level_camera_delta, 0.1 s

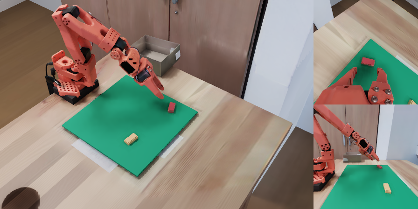R 5 608 660, 64 75 -17, -1 -21 -98, 33. Camera 671, 0 71 71, 100 1 0

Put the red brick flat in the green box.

R503499496493489510498
